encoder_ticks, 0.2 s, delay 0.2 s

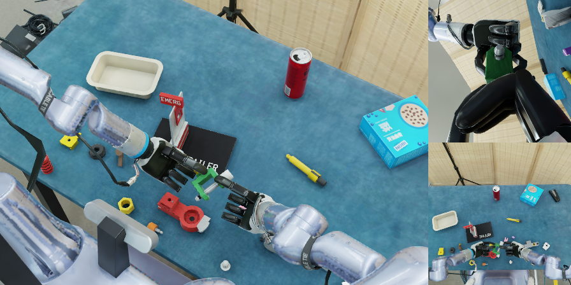R joints 46 -71 35 -113 -125 -27 -197, 327 -19 182, 36 92 15, 40 0 -92, 33, tips -24 92 116, -43 117 139, -31 76 72, -48 78 65, -63 79 55. L joints -46 -76 -38 -117 -44 36 7, 327 16 183, 34 -93 14, 41 1 -91, 30, tips 10 93 116, 31 117 139, 28 79 84, 44 75 72, 59 76 62. Camera -125 -304 1135, 46 31 -83, 55 -83 0
2570,1243,2451,757,622,1737,-195,33,-24,92,116,-43,117,139,-31,76,72,-48,78,65,-63,79,55,1525,1183,1618,714,1543,2454,2133,30,10,93,116,31,117,139,28,79,84,44,75,72,59,76,62

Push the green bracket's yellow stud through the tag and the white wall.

2570,1244,2451,757,625,1740,-198,0,-24,92,116,-43,117,139,-31,76,72,-48,78,65,-63,79,55,1527,1183,1618,715,1543,2450,2135,29,10,93,116,31,117,139,28,79,84,44,75,72,59,76,62
